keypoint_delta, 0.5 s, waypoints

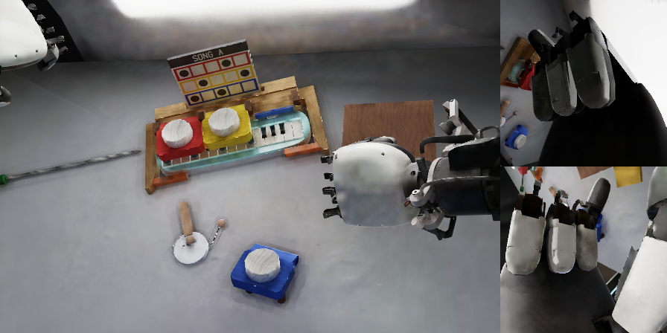R 31 640 438, 2 99 15, 99 0 -15, 42, tips 38 108 70, 42 40 77, 22 76 5, 36 77 -8, 48 76 -26. L -457 528 634, 1 100 0, 70 0 71, 53, tips 36 -106 67, 36 -27 70, 23 -70 6, 37 -68 -8, 51 -65 -21. Camera 719, -18 77 61, 98 22 0

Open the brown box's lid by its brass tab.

R500510502504500498495500500t500499500i500501500l500500500 L500500500504500505495500495t500500500i500499500
